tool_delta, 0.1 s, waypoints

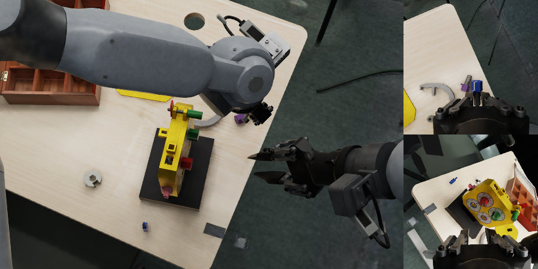R 90 822 290, -65 70 28, -36 -62 70, 31. L 94 906 425, 17 96 24, 71 5 -70, 14. Camera 1015, 0 92 39, 100 0 0

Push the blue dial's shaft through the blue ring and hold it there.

R500499501500499499501 L510498466502510516486
